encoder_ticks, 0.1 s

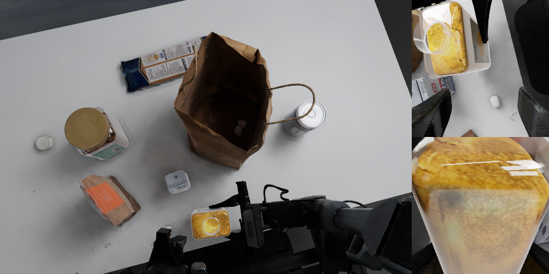R joints 63 105 -10 -36 -65 0, 119 -1 86, 12 91 -39, 99 -14 0, 53. L joints -74 59 -49 2 61 36, 82 88 194, 16 -36 -92, -93 24 -26, 60. Camera 204 15 791, 16 -6 -99, -25 -97 2
2762,3240,1933,1637,1304,2052,53,1212,2718,1494,2068,2746,2460,60

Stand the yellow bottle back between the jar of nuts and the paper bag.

2764,3242,1935,1641,1278,2047,40,1239,2730,1452,2041,2743,2352,60
